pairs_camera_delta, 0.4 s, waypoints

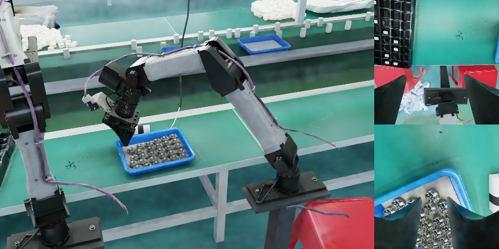R -191 43 1294, -40 74 55, 10 -56 82, 37. L -439 -109 1059, -14 48 86, 96 -14 23, 87. Camera 808, -1 -83 -55

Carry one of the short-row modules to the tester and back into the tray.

R: position x=+7 y=+29 z=+15 rotation rx=-1.8 ry=+2.2 rz=-3.3 grip=-1 | L: position x=+0 y=+0 z=+0
